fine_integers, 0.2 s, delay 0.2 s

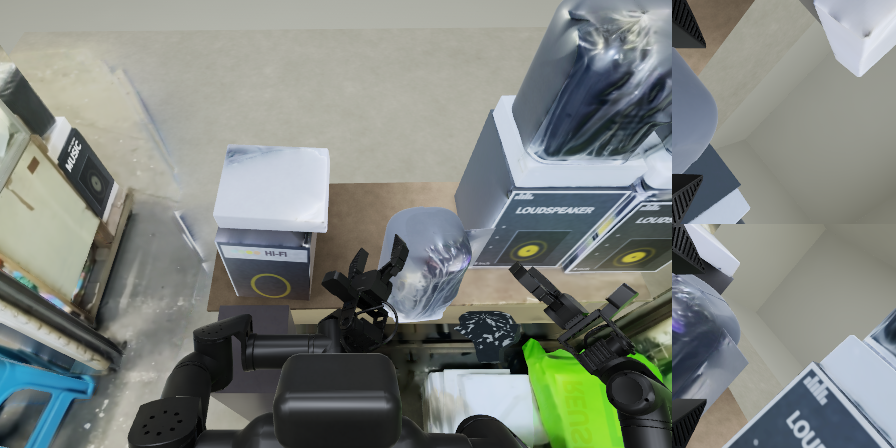R 424 -423 392, 87 48 -15, 23 -65 -73, 108. L 497 -117 376, 96 -26 -15, -7 -69 72, 107. Camera -11 -11 1258, 53 1 -85, 0 -100 -1
42395,-42328,39181,-18884,3035,-13000,10780,49674,-11748,37624,18990,5454,14580,10736

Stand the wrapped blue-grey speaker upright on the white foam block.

45920,-39872,38301,-18892,3071,-13015,10780,49678,-11746,37614,18992,5436,14597,10776
